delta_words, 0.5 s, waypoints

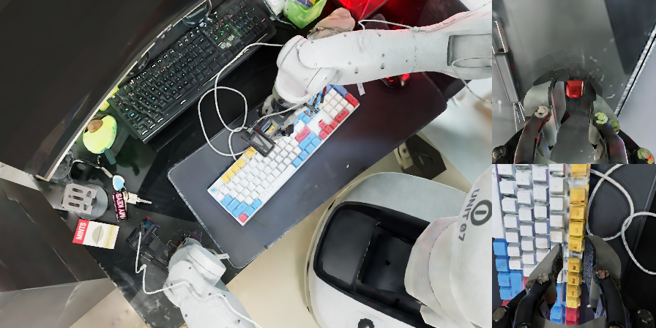R 51 1059 285, -29 90 -34, -76 0 65, 22. L -145 1098 33, -23 93 27, 59 -9 80, 15. Camera 1120, 0 98 20, 100 0 0

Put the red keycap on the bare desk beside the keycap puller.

R left 1 up 1 away 1 tipaway 0 open 1 L left 2 down 4 near 2 tipaway 0 close 15
